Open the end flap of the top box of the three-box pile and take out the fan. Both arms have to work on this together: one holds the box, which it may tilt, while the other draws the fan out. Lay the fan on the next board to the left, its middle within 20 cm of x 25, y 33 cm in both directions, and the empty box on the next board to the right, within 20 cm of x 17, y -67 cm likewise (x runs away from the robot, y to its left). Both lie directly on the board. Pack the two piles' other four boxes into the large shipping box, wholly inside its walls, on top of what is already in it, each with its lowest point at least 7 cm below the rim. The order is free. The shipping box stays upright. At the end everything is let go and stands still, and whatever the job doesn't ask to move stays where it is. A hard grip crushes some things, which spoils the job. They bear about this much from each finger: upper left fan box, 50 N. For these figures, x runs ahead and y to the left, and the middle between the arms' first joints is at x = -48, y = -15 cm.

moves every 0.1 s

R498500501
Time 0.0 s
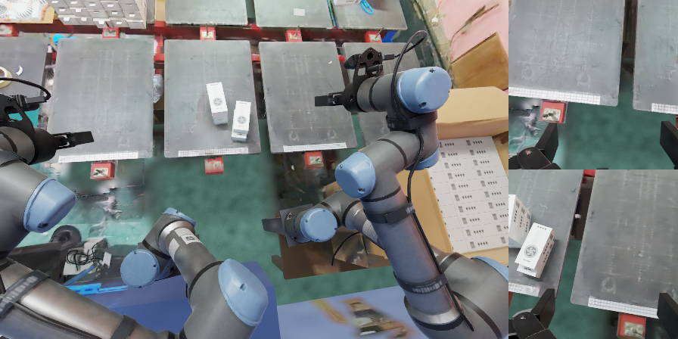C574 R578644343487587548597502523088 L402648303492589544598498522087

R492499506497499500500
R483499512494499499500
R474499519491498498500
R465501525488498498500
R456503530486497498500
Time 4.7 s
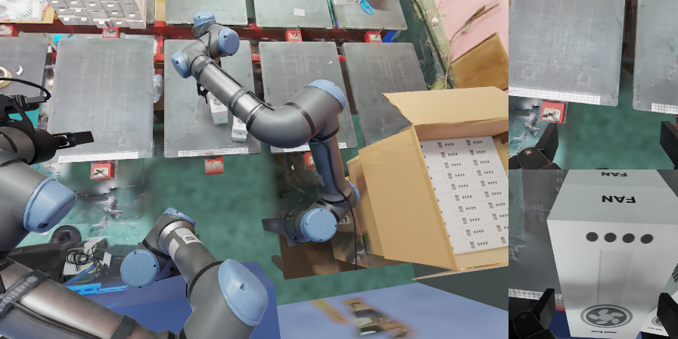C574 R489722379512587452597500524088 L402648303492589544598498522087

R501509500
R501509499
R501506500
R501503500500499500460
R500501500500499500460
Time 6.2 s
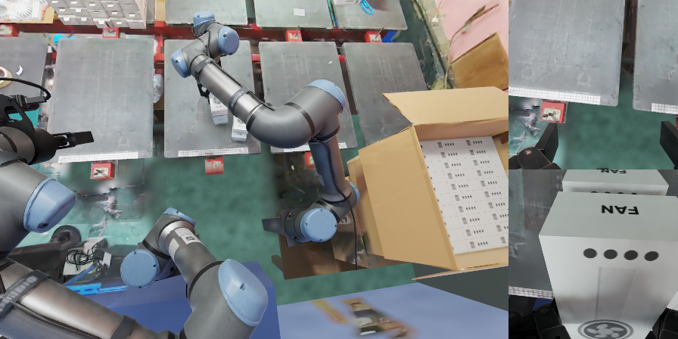C574 R489721378513587452597500525068 L402648303492589544598498522087

R500491501
R500495501
R500498501
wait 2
R500498500500501500490
R498495501502505499490
R496491503504510499490
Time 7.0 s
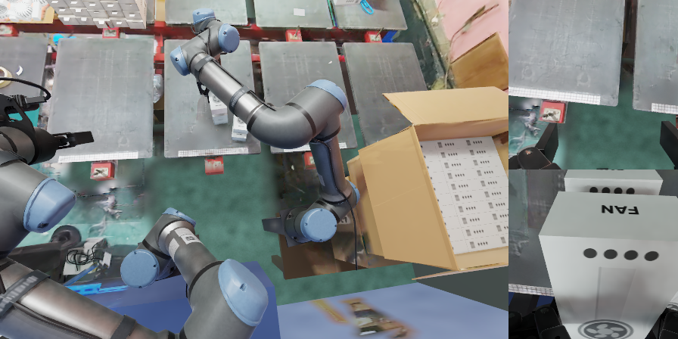C574 R488719379512587452597499523068 L402648303492589544598498522087

R493487505506515498490
R492485505507519498490
R490481506508523497490
R490478506508526498490
R489476507507528499490
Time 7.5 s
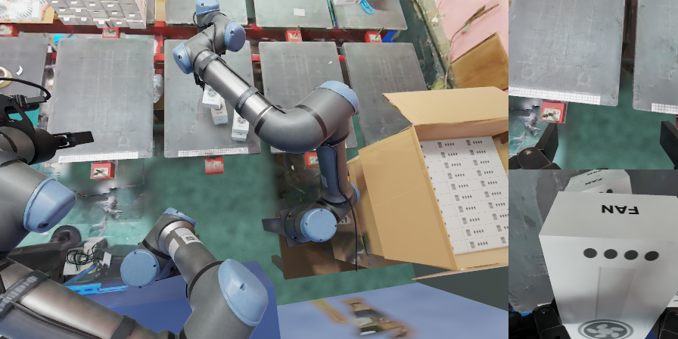C574 R484710382500592461599495487068 L402648303492589544598498522087

R490475507506528499490
R490474507506528500490
R491474506505527500490
R492475504504526501490
R493477504503523501490
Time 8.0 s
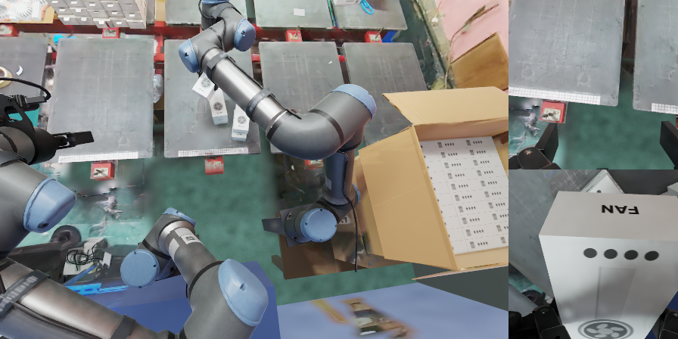C574 R480699384487595471586497450068 L402648303492589544598498522087

R495481503502519502490
R496485502501515502490
R498491501500509501490
R499496500500504500490
hold
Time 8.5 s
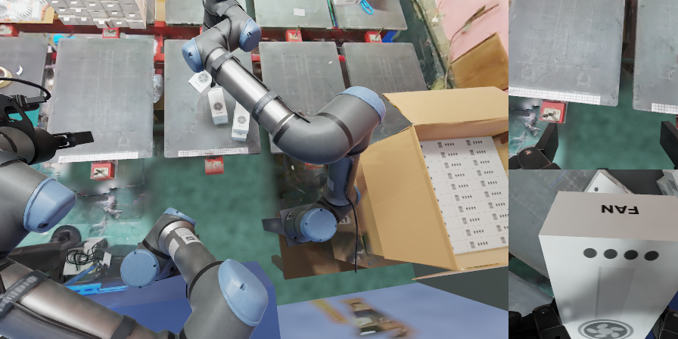C574 R478693385479595477574500433068 L402648303492589544598498522087

hold
hold
hold
L500500500503505499460
L501500501506510499460
L500500500505508499460
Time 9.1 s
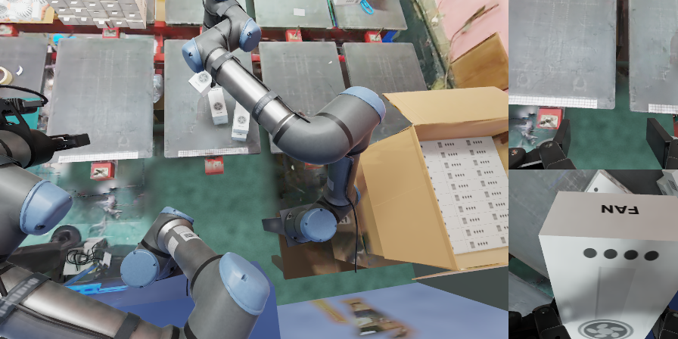C574 R478693385479595477574500433068 L402648303496587549599497515060

L501500500502503499472
L500500500500500499488
L500500500500500500493
hold
hold
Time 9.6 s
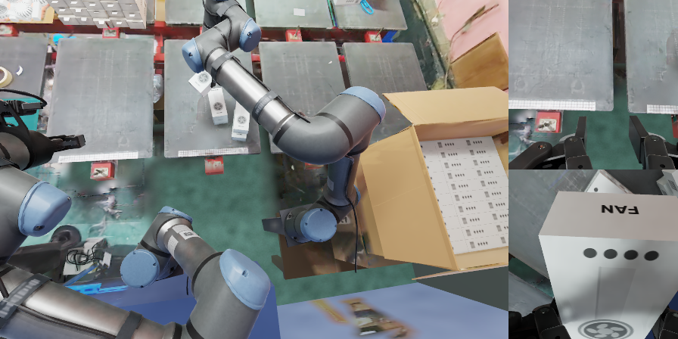C574 R478693385479595477574500433068 L402648303497587550599496513039

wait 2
L499501503
L497503510502502500500
L495507520503505500500
L494511532505508500500
L495515542506509500500
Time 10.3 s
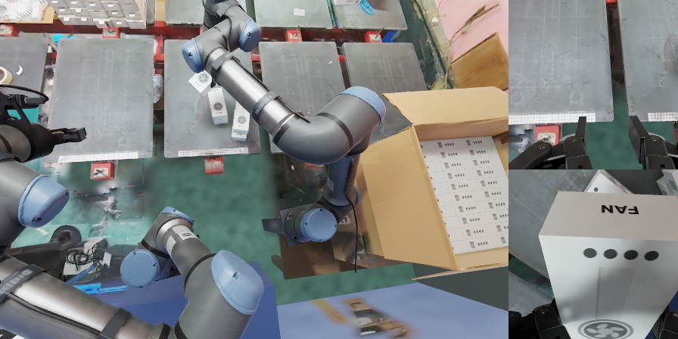C574 R478693385479595477574500433068 L400650312500585553600496507039

L498519550508511500500
L503524557509513499500
L510529561510515499500
L518533564510516499500
L528537563511517499500
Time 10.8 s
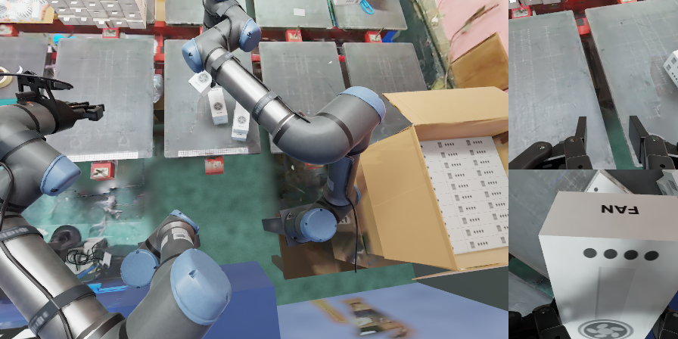C574 R478693385479595477574500433068 L404663338514576564599496484039

L538540561511517498500
L547542556511518497500
L555543549510518497500
L560543541510518497500
L565542532510517497500
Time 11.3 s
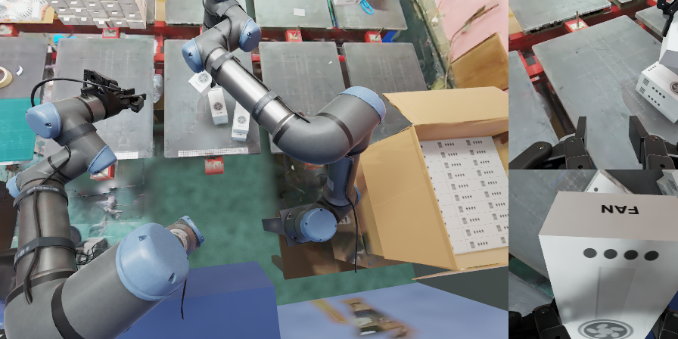C574 R478693385479595477574500433068 L427682362536563569590497456039

L566539523509516496500
L565536515508515497500
L560532508507514497500
L553527503506512497500
L544522500505510497500
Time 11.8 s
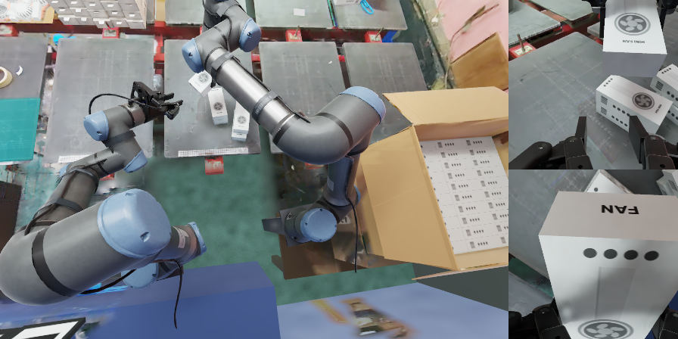C574 R478693385479595477574500433068 L454697367554553566578499437039

L533516498504508498500
L521510498502505499500
L509504499
L503501500
hold
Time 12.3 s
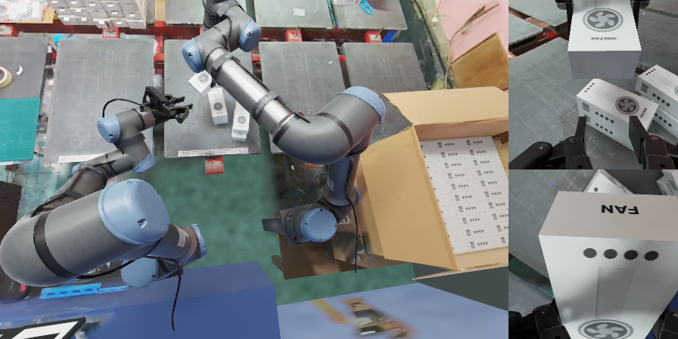C574 R478693385479595477574500433068 L461700366558550564574500433039

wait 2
R499496499504500497490
R498493498508500493490
R497488496512500489490
R497487496513500488490
R496485495514500487490
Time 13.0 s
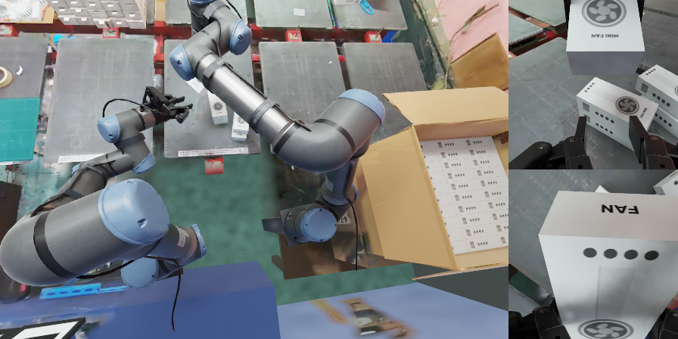C574 R477689384490599489574500433068 L461700366558550564574500433039

R495484494515500486490
R494484493516500486490
R493484493516500486490
R493486493515500487490
R493487492514500487490
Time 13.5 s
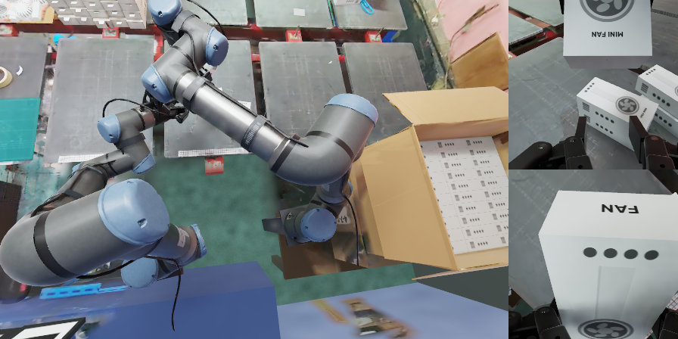C574 R474682381515598516574500433068 L461700366558550564574500433039

R493488493513500489490
R493490493512500490490
R496495496507500494490
R498497498503500497490
hold
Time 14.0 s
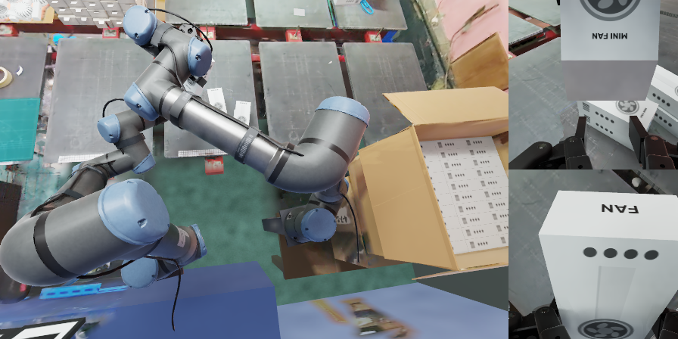C574 R472679378525593528574500433068 L461700366558550564574500433039

hold
hold
hold
hold
hold
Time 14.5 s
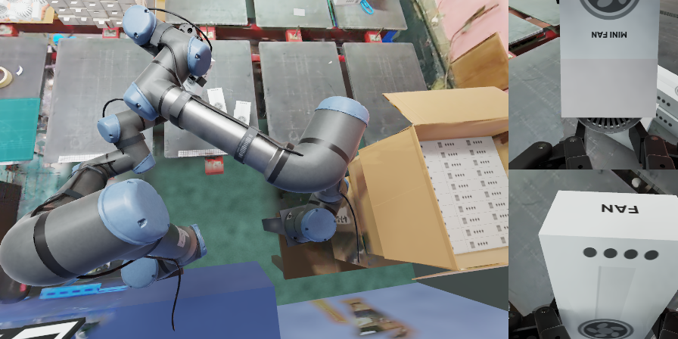C574 R472679378525593528574500433068 L461700366558550564574500433039

R502504503496500504490
R505508505491501507490
R508511508487501511490
R508511508487500512490
R505507506492500508490
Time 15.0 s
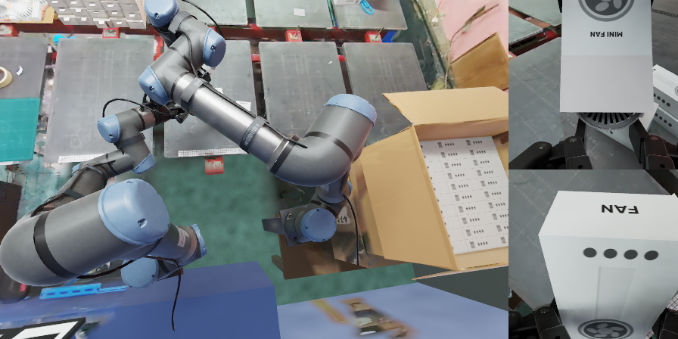C574 R474683381513598514574500433068 L461700366558550564574500433039

R505508505491500508490
R505509505490500509490
R505510506490500510490
R505511505490500509490
R505512505488500510490
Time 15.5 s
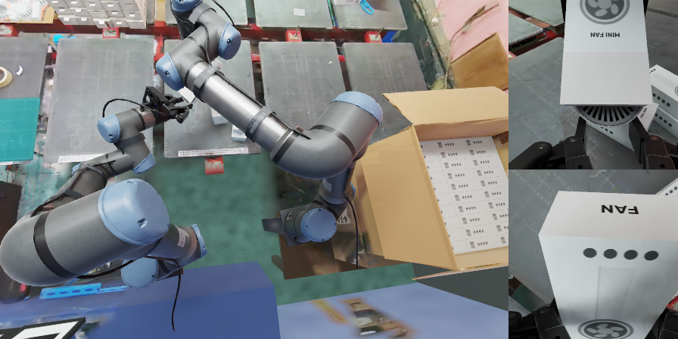C574 R476687383499600499574500432068 L461700366558550564574500433039

R505512505489500510490
R503510504490500510490
R503511503490500509490
R504512503489500509490
R502508503493500507490
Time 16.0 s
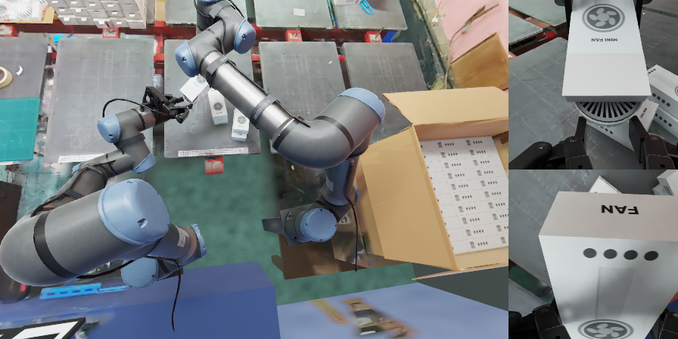C574 R477692384484597482574499433068 L461700366558550564574500433039

R502507502494500506490
R502508502494500506490
R502509501493500506490
R502508501493500506490
R502507501494500505490
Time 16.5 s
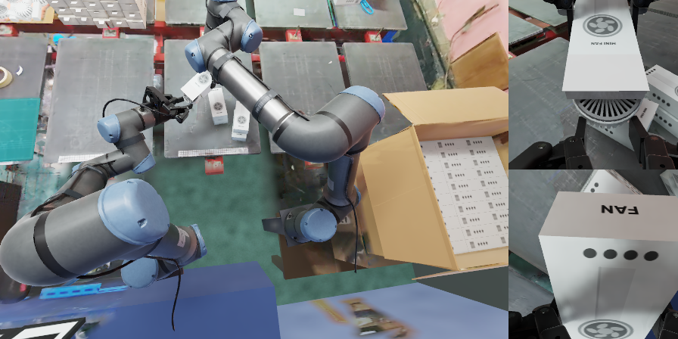C574 R478695385475593473574500433068 L461700366558550564574500433039

R502506501495500505490
R501504501496500504490
R501505501496500504490
R501505501496500503490
R501504501496500504490
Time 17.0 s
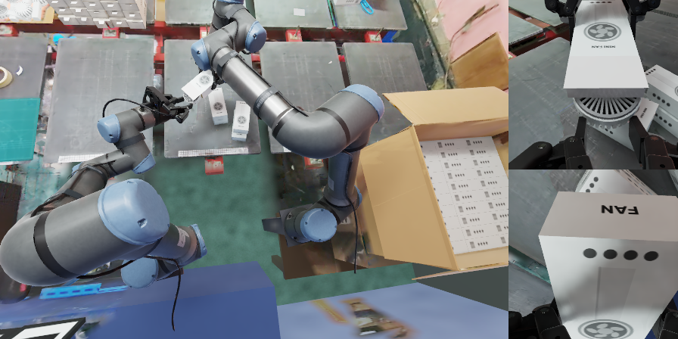C574 R478697385470590467574500433068 L461700366558550564574500433039

R501504500497500503490
R501503500497500503490
R501504500497500502490
R501503501497500502490
R500503501498500502490
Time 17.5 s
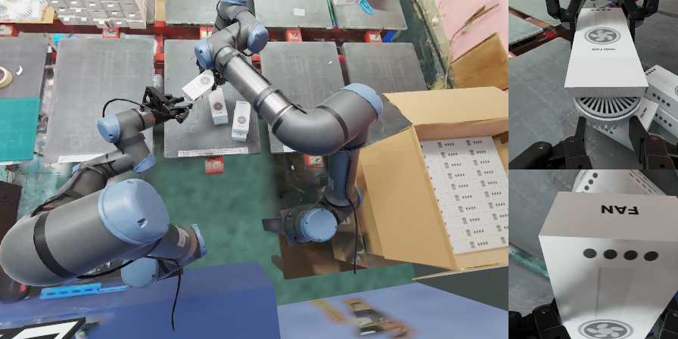C574 R478699385466586462574499433068 L461700366558550564574500433039

R500502501498500502490
R501503500498500503490
R501503500497500503490
R501503500498500502490
R501502501498501502490
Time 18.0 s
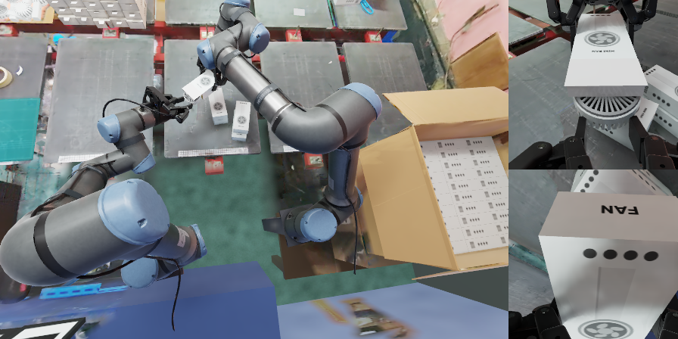C574 R478700385464584459574500433068 L461700366558550564574500433039

R501502501498501502490
R501503500497500502490
R500503500
hold
hold
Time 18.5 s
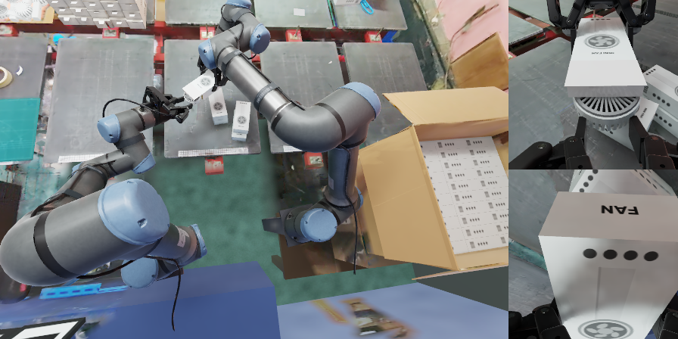C574 R478701385462582457574499433068 L461700366558550564574500433039

hold
hold
L500500500500500500540
L500500500500500500540
L500499500500500500540
L500499500500500500533
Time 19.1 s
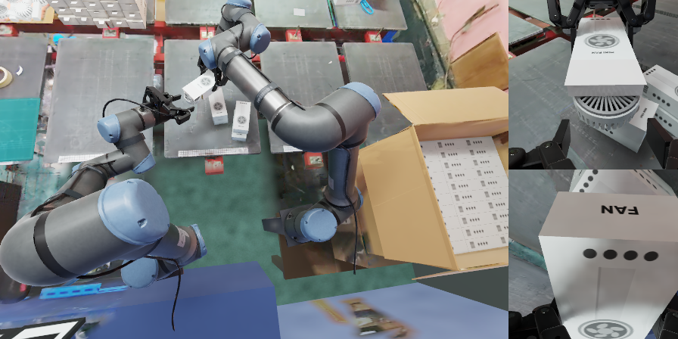C574 R478701385462582457574499433068 L461700366558550564574500433075

L503499503500500500519
L505499506500500500507
L507500508
L506501507
L505501506
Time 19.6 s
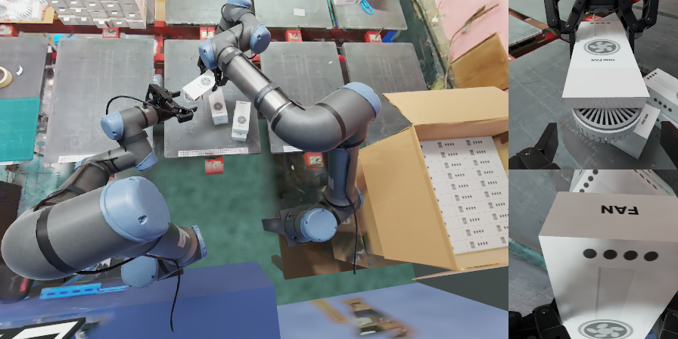C574 R478701385462582457574499433068 L463700369558550564574500433088

L505500506
L504500506
L504500505
L503501504
L504501504500500499500
